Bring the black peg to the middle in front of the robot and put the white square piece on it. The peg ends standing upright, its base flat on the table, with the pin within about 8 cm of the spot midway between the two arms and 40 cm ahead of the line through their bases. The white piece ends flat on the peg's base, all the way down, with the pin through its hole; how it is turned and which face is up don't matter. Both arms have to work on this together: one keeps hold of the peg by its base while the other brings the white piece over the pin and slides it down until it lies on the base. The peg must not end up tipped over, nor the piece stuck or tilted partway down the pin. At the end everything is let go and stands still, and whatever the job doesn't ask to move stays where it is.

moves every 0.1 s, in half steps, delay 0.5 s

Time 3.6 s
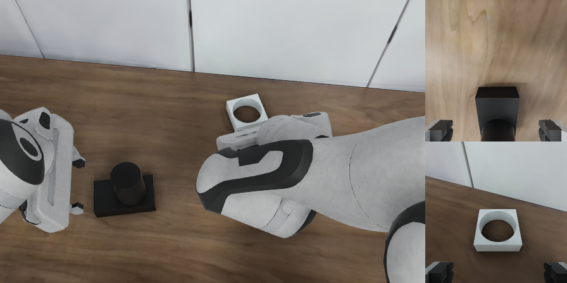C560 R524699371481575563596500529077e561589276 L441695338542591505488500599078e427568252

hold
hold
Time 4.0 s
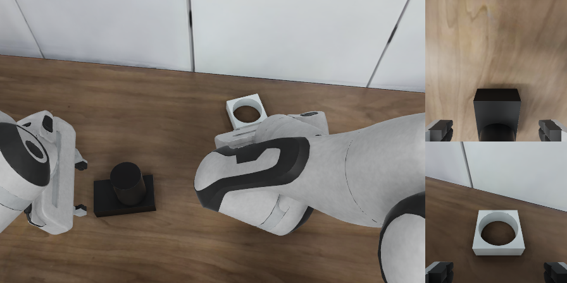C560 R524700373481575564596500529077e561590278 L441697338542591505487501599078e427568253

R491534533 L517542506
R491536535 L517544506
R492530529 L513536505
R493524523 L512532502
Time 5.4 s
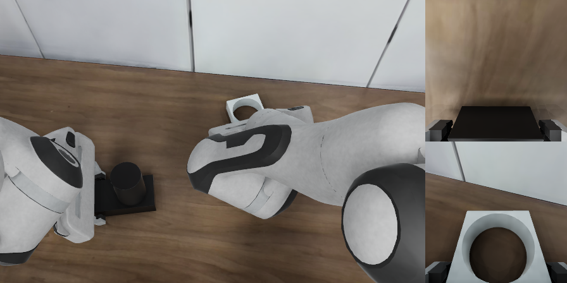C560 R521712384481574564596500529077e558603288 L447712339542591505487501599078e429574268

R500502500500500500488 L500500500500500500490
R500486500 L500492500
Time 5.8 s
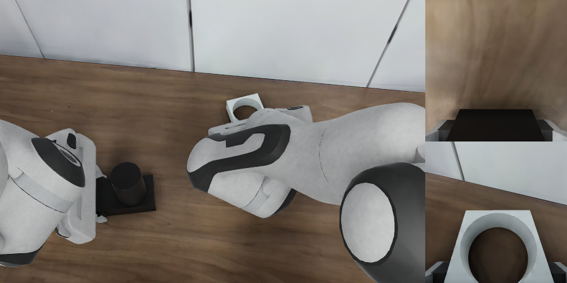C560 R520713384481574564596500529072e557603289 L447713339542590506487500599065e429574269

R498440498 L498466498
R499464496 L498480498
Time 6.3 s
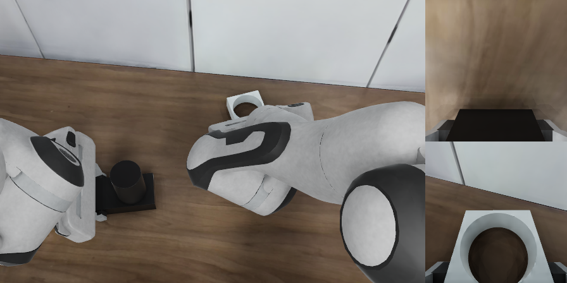C560 R520708385481574564596500529072e557600286 L447710339542590506487499599065e429573267

R500496502
hold
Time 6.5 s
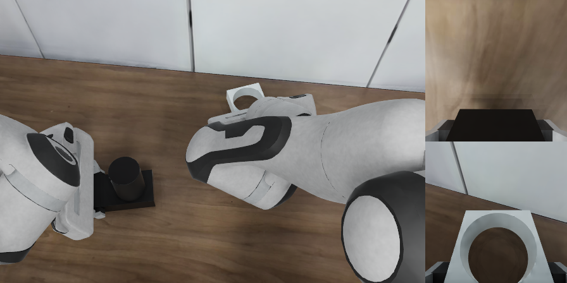C560 R520702385481574564596500529072e556597284 L447707339542590506487499599065e429572265

hold
hold
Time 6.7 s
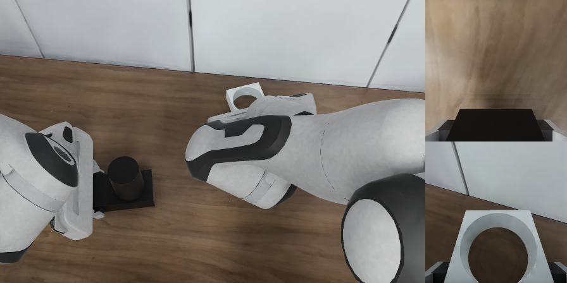C560 R520704384481575564596500529072e556596284 L447708339542590506487500599065e429572264

R497478485500488500490 L515498495500502500490
R494456470500476500490 L531496490500506500490
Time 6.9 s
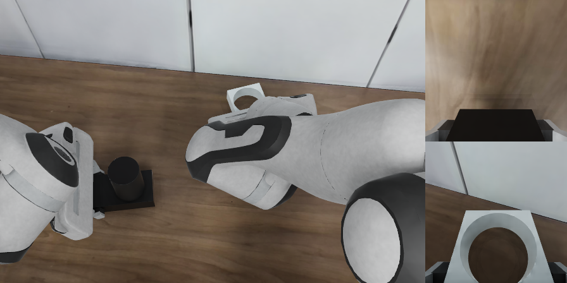C560 R520703385481574564596500529072e556596284 L447708339542590506487500599065e429572264

R497442456500470502490 L544494484500506500490
R497448453498468502490 L544494484500506502490
R490454451500468500490 L542496484500508500490
R490454449500468500490 L544498486500508500490
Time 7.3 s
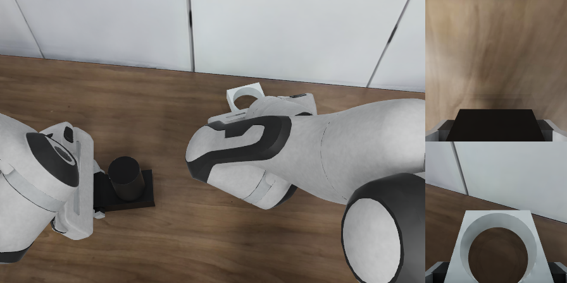C560 R520703384480574564595500530072e557595283 L448708339542590506488500599065e429572264

R487456442500468500490 L542498486500506500490
R487460442500468502490 L544498486500506500490
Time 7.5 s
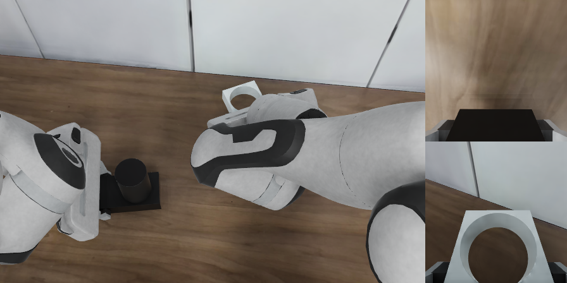C560 R519696380472574561591500542072e563591278 L453707337543590504491500600065e430572263

R488464440500468502490 L544500484500508500490
R482468439500466502490 L544500486500508500490
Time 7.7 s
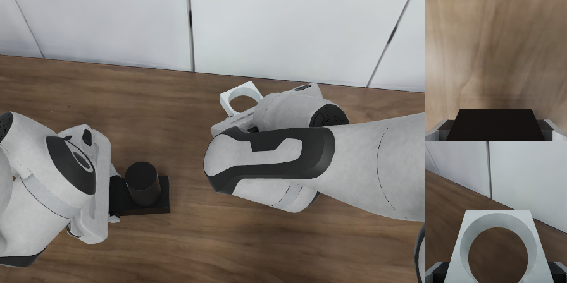C560 R518691375465575557585500553072e569588272 L458707336542591503494500600065e432571263

R484472438500466502490 L544504486500506500490
R484476436500466502490 L546508487500506500490
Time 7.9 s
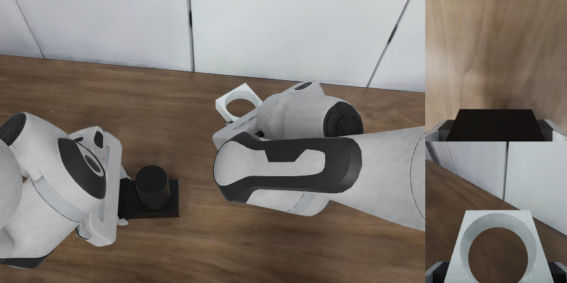C560 R517687371460575553580500560072e574586268 L461707335542591502496500600065e432571262

R481482433500466500490 L539510490500506500490
R481486433500468500490 L535510491500506500490
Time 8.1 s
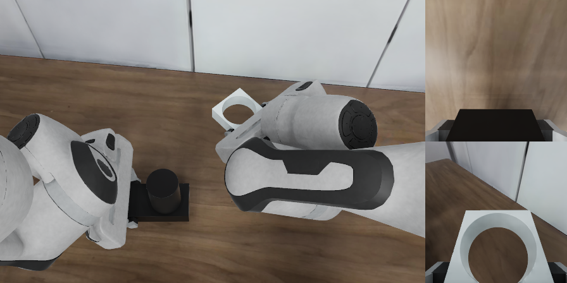C560 R515683365454575548572500569072e580585263 L466707333542591500499500600065e434571262

R479494432500468502490 L524508495
R481500435500466502490 L515508497
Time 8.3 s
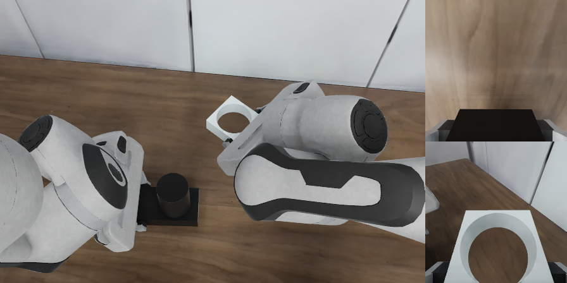C560 R513680359448575542563500578072e586584258 L470707332542591499502500600065e435571262

R491502463500480502490 L506504499
R490504469500486500490 L506502499500502498490
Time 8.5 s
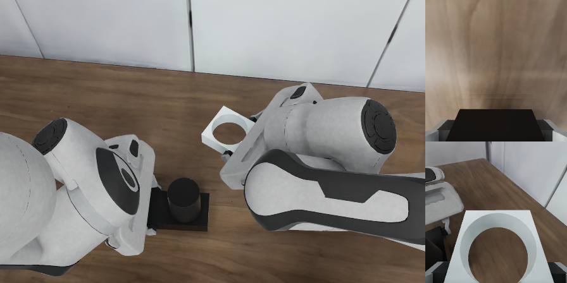C560 R511678350442575533549500587072e592585252 L476708330542591497506500600065e436572263

R485508464500482500490 L509504498
R485508462500482502490e523520497 L509504498
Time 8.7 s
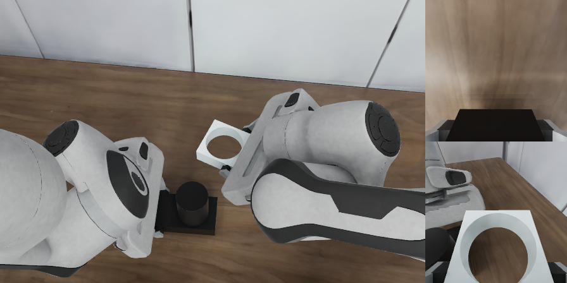C560 R509677343439575526538500592072e597587249 L479709329542591497507500600065e437573264

R496506479500488502490 L509506498
R497506485500490500490 L509506498500502500490
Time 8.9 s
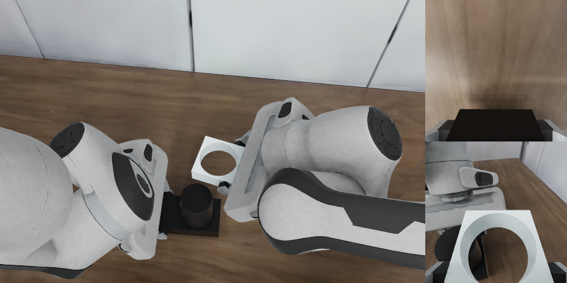C560 R508677339437575520531500595072e599588247 L479709329542591497507500600065e438573264

R493508484500492500490 L511508498
R493508484500492502490 L511510498500502500490
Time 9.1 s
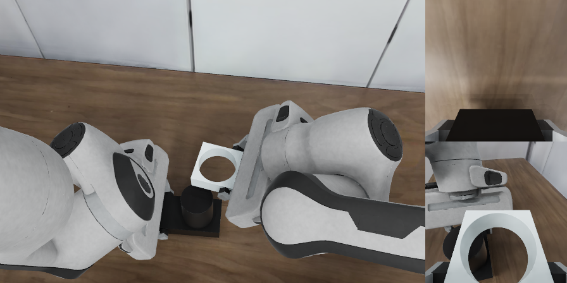C560 R506679334436575515523500597072e601589246 L480709329542591496508500600065e438573265

R495508487500492502490 L508508500
R496508489500494502490 L509508498500502500490
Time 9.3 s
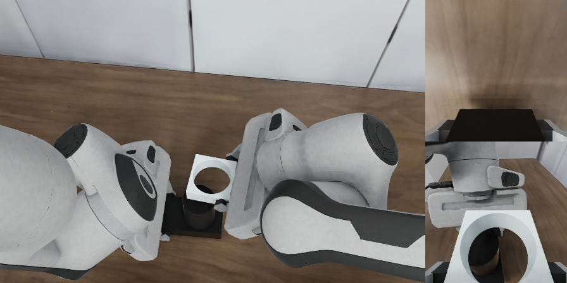C560 R505679332435575513520500598072e602590246 L481710329542591496508500600065e438573265

R496506491500496500490 L506506499
R494508491 L506508499
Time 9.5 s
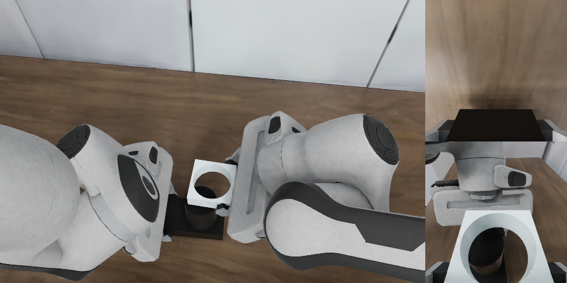C560 R505680330435575510516500599072e604591246 L482710328542591496509501600065e439574266

R494508491 L504508499
R496508491 L504508499
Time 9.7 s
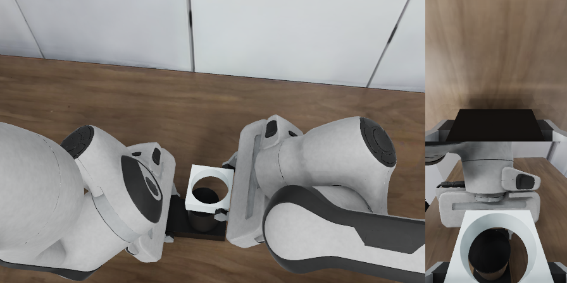C560 R504681329434575509513500599072e604592246 L482711328542591495509501600065e439574266

R497504495 L502504498
hold
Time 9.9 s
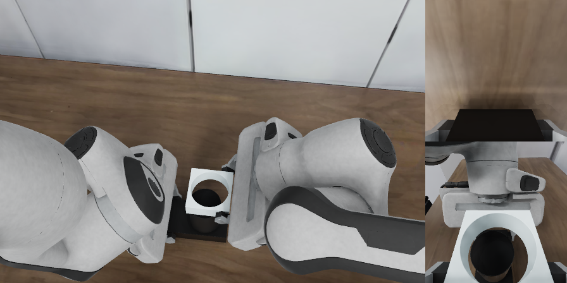C560 R504681327434575507511501599072e605592246 L483712328542591495510501599065e439574267

hold
hold
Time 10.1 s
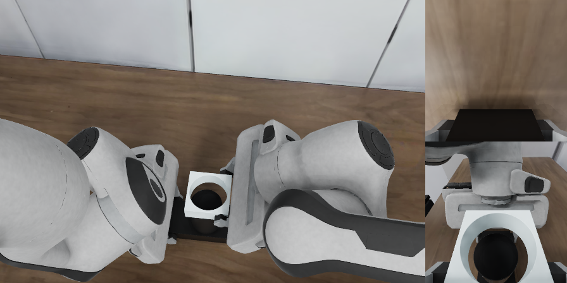C560 R504682327434575507511501599072e605592246 L484712328542591495510501599065e439575268

R497510504
R497518504
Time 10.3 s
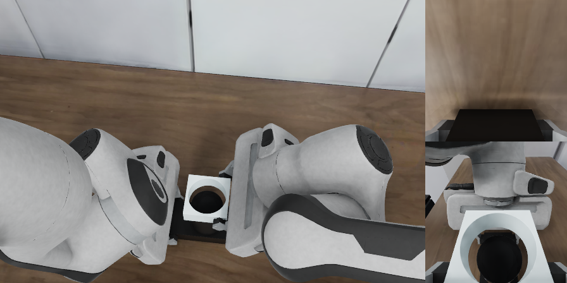C560 R503683326434575507511501599072e605592246 L484713328542591495510501599065e440575268

R497526504
R498530502
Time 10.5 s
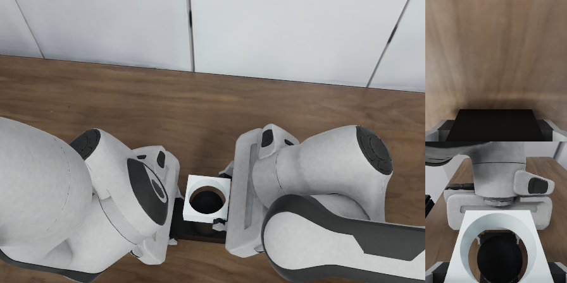C560 R503682326434575507511501599072e605592246 L484713328542591495510501599065e440575268

R500538502
R498542502
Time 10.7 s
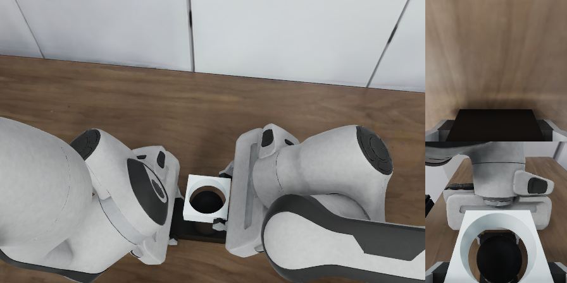C560 R503683326434575507511501599072e604593247 L484713328542591495510501599065e440575268

R498546502
R498544502
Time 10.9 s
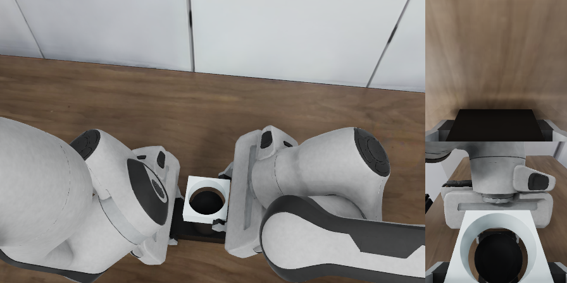C560 R503686326434575507511501599072e604593249 L484713328542591495510501599065e440575268

R498540502
R498530502
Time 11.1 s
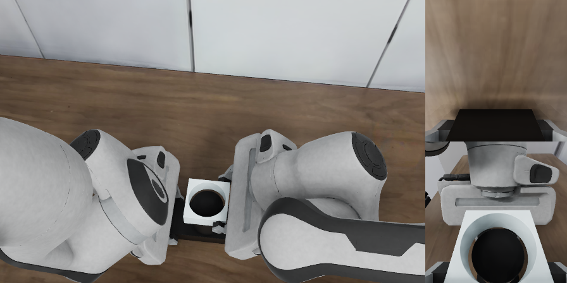C560 R503689326434575507511501599072e603594251 L484713328542591495510501599065e440575268

R498524502
R498518502
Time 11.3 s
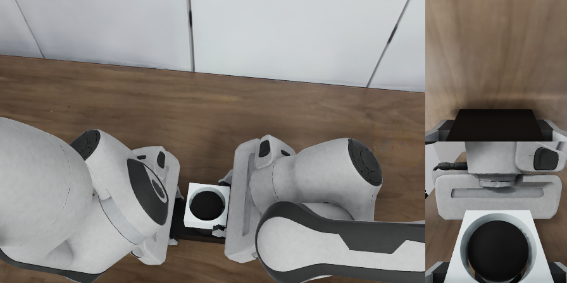C560 R503694326435575507511501599072e603595255 L484713328542591495510501599065e440575268

R498516500
R498514500
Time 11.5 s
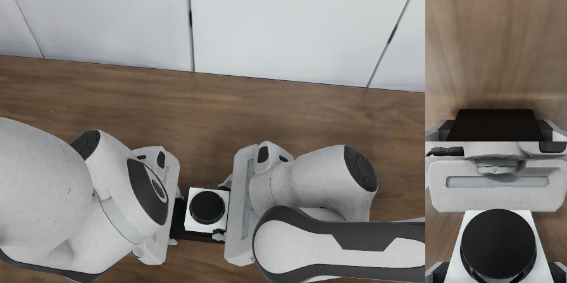C560 R503697326435575507511501599072e602596257 L484713328542591495510501599065e440575268

R498510500
R498510502
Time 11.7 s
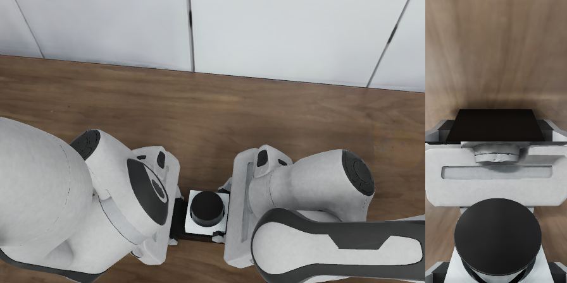C560 R503700326434575507511501599072e602598259 L484713328542591495510501599065e440575268

R500512502
R498512500
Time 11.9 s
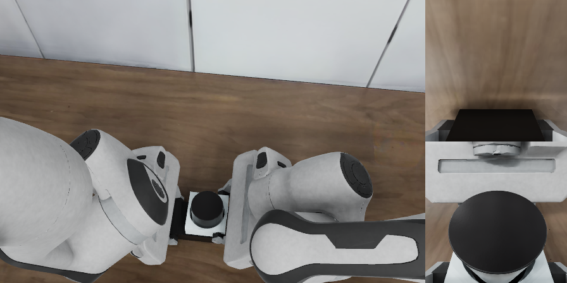C560 R503702326434575507511501599072e601598261 L484713328542591495510501599065e440575268

R498506500
hold
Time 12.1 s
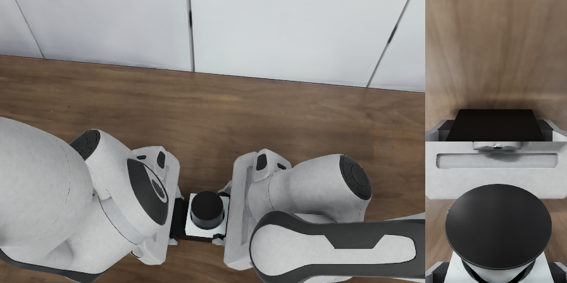C560 R503704326434575507511501599072e601599262 L484713328542591495510501599065e440575268

hold
hold
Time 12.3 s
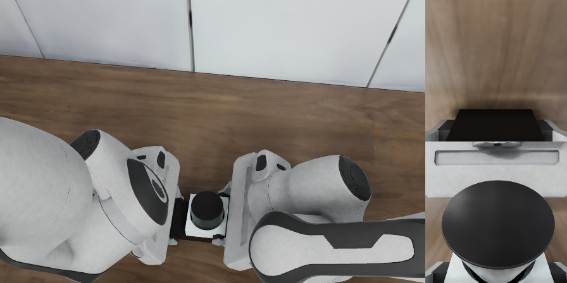C560 R503704326435575507511501599072e601599262 L484713328542591495510501599065e440575268

hold
hold
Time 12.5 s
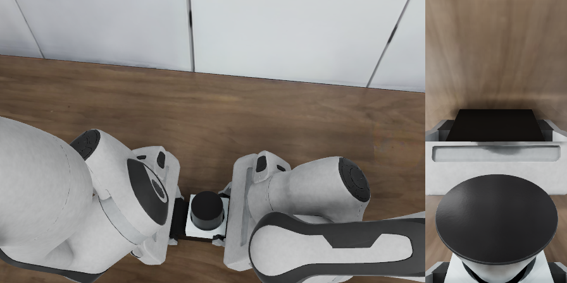C560 R503705326434575507511500599072e601600263 L484713328542591495510500599065e440575268

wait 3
R498500500500500500514 L500500500500500500514
R498498500500500500506 L500500500500500500514
R498498500500500500506 L500498500500500500512
R500494502 L500490508
R516476499 L482478507
R531458498 L464468505
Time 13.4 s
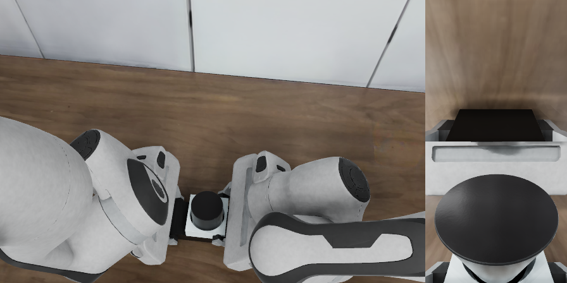C560 R503705326434575507511500599072e601600263 L484713328542591495510500599066e440575269

R549436492 L446446505
R551428490 L442434505
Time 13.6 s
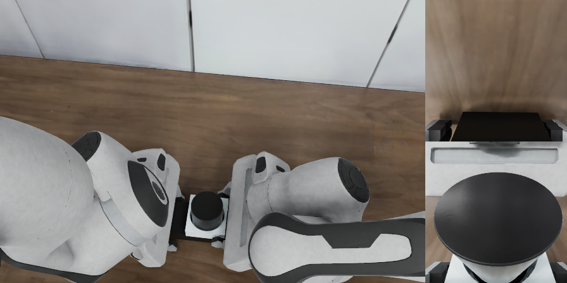C560 R503706326434575507511501599076e601600263 L484714327542591495510501599079e440575269

R538430491 L453436503
R528440493 L465446501
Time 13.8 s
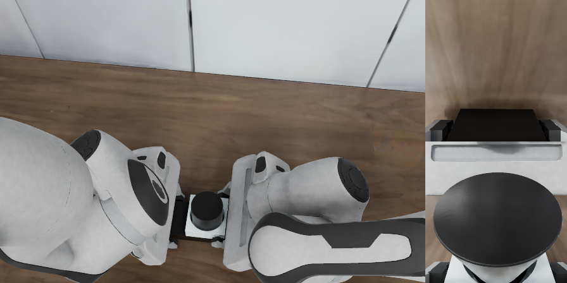C560 R503704327434575507511500599076e602600261 L483712328542591495510500599077e439574267

R509466496 L485474501
R501488496 L496492501
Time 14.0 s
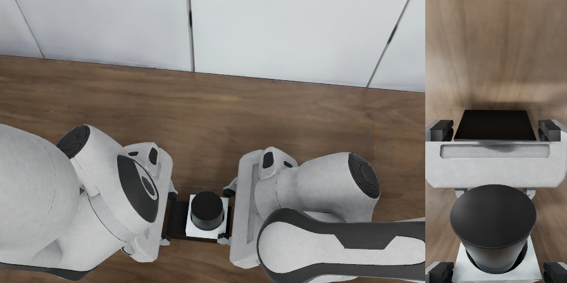C560 R508699326434575507511500599076e605598254 L478708329542591496510500600077e437572262

R496500497
R496498499
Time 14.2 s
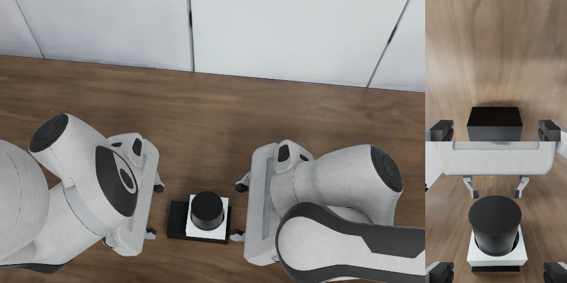C560 R513691326434575507511500599076e608596246 L472700329542591496510500600077e434569256

hold
hold
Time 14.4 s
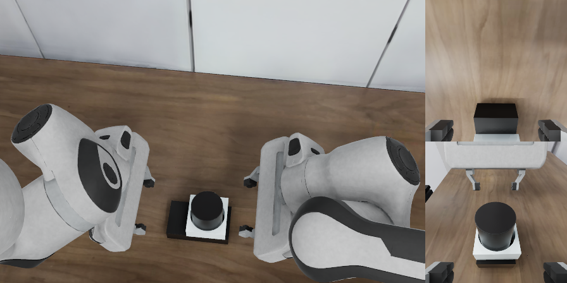C560 R515688326434575507511500599076e609595242 L471698329542591495510500600077e433568252

hold
hold
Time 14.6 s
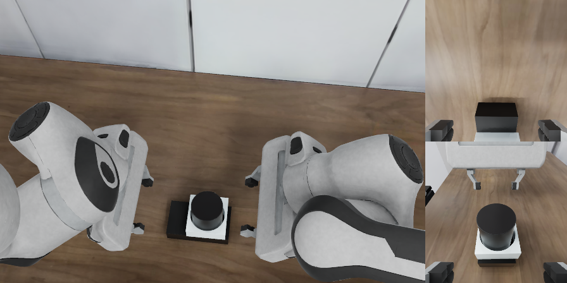C560 R515687325434575507511500599076e609595241 L470698329542591495510501600077e433568252

hold
hold
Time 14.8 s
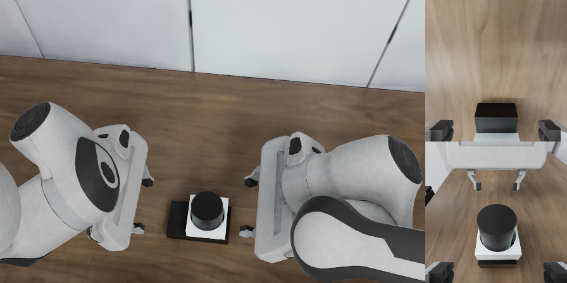C560 R515687325434575507511500599076e609595241 L470697329542591495510501599077e433568252

hold
hold
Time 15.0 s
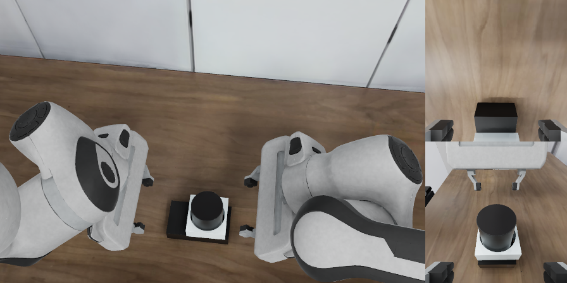C560 R514687325434575507511500599076e609595241 L471697329542591495510500599077e433568252

hold
hold
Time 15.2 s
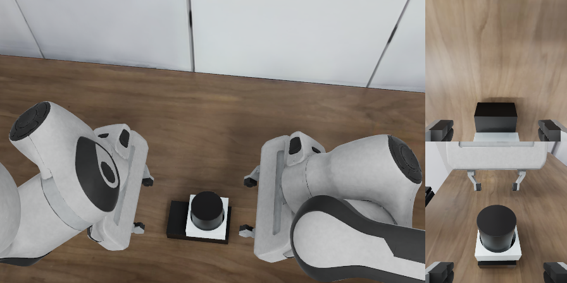C560 R514687325434575507511500599076e609595241 L471697329542591495510500599077e433568252

hold
hold
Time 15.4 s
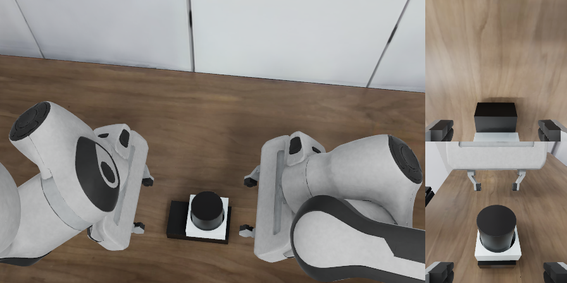C560 R514687325434575507511500599076e609595241 L470697329542591495510500599077e433568252

hold
hold
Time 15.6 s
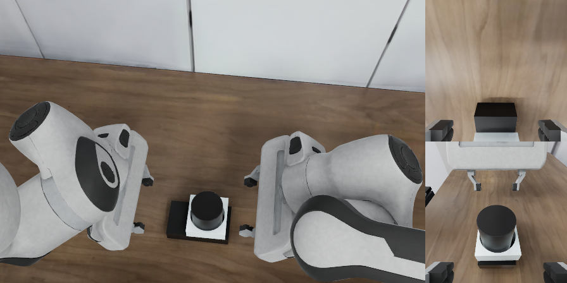C560 R514687325434575507511500599076e609595241 L470697329542591495510500599077e433568252

hold
hold
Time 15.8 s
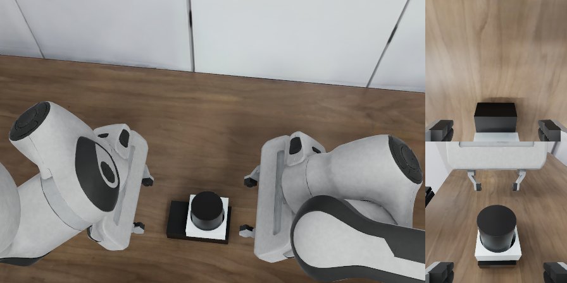C560 R514687325434575507511500599076e609595241 L470697329542591495510500599077e433568252

hold
hold
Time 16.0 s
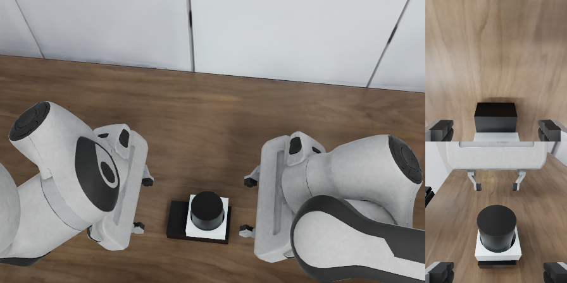C560 R514687325434575507511500599076e609595241 L470697329542591495510500599077e433568252

done
